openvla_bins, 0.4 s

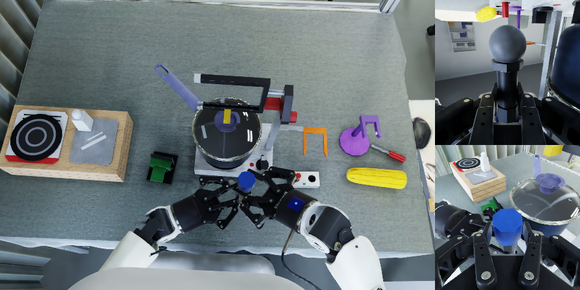R 60 83 805, -68 -33 65, 63 -73 28, 51. L 61 102 852, 91 -40 5, -40 -86 32, 26. Camera 988, 0 -36 -93

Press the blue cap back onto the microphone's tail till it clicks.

141 134 113 128 128 129 166 128 129 129 127 127 128 0
